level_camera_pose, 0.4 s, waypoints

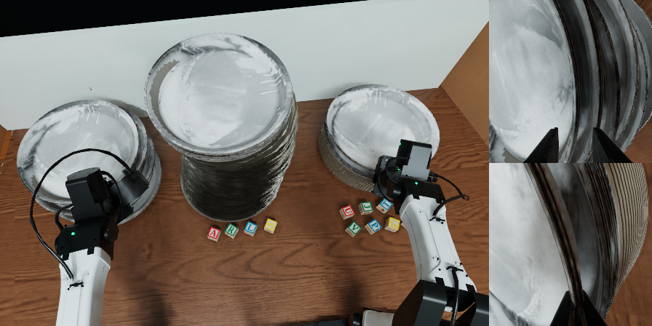R 354 750 363, 13 79 59, -19 61 -77, 4. L -342 686 285, -29 71 64, 52 68 -51, 23. Camera 912, -2 89 46, 100 2 0
R589688341513579559481561423004 L415672321471571564552568449023

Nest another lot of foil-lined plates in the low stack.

R589689341513579559481561423000 L413675325471570565552569449023
